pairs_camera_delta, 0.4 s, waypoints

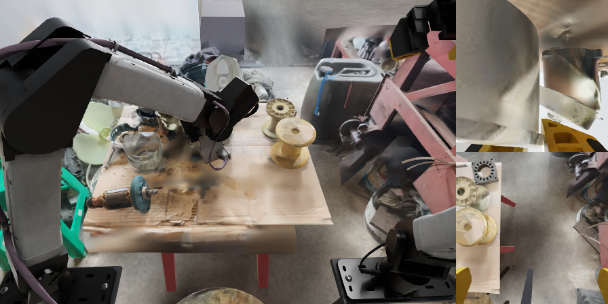R 344 -171 466, -4 22 97, 100 -2 4, 94. L -81 -80 692, -34 -17 93, -89 38 -25, 7. Camera 551, 1 -67 -75

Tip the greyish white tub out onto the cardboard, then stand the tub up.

R: position x=+0 y=+0 z=+0 | L: position x=+3 y=-2 z=+0 rotation rx=+0.2 ry=+0.6 rz=-0.7 grip=-7
